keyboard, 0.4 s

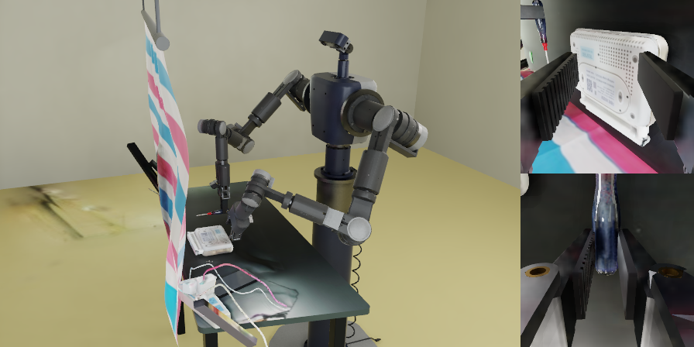R -146 815 1813, 1 100 -5, -33 5 94, 15. L -104 776 1549, -24 65 72, 20 76 -62, 42. Camera 878, 0 34 94, 100 0 0

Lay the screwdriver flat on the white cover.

R> a14 f1 s52 k3 l1 x15 L> z2
